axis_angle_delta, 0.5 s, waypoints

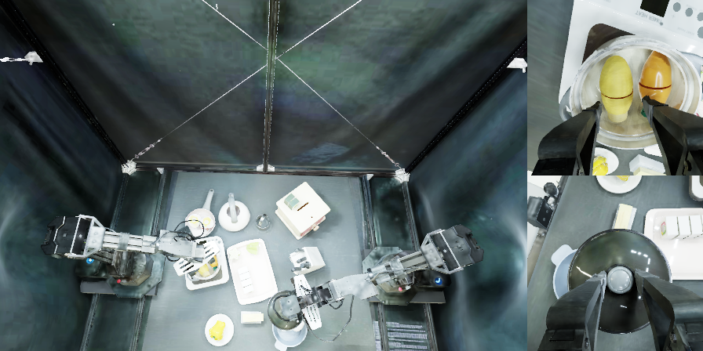R -134 -75 165, -19 57 -80, 95 32 0, 26. L 5 216 86, 0 0 -100, 57 -82 0, 41. Camera -196 14 1241, 44 0 -90, 2 -100 2

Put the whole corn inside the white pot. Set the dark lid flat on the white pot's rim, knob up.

right position: 1.3 1.8 0.1; rotation: 0.00 -0.02 -1.00 1.7; gripper: 2.1
left position: 0.3 -0.4 2.1; rotation: 0.80 0.43 0.42 0.9; gripper: 4.0
